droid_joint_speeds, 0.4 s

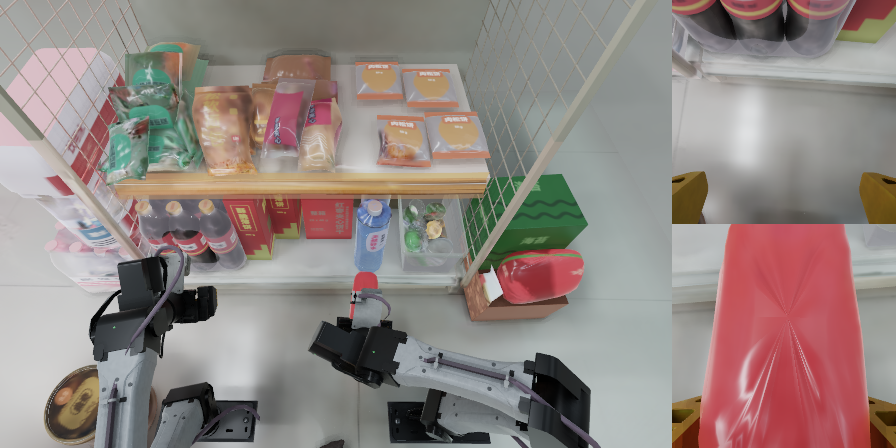R joints 67 66 42 -50 39 66, 178 -89 245, 66 -4 -75, -7 -100 0, 57. L joints 11 46 49 -59 4 6, 209 281 310, 56 5 -83, 7 -100 0, 79. Camera -97 -38 1048, 55 1 -83, 1 -100 -1

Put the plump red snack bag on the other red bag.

[-0.93, -0.79, 0.23, -0.62, -0.31, -0.76, 0.42, 0.00, 0.00, 0.00, 0.00, 0.00, 0.00, 0.15]
